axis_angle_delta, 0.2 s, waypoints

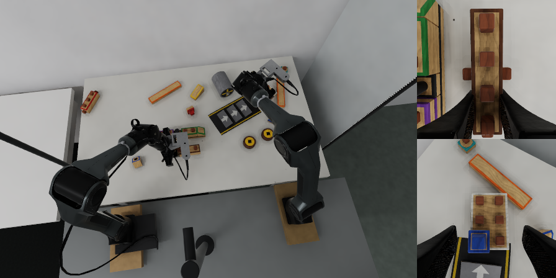R 467 -259 103, 27 -43 -86, -84 -54 0, 81. L 253 113 55, 2 -26 -97, -100 -6 -1, 31. Camera -46 -5 908, 37 -2 -93, -9 -100 -2

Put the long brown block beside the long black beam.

right gripper: 8.1
left position: 0.1 0.0 -1.4; rotation: -0.24 -0.73 -0.63 0.4; gripper: 0.0
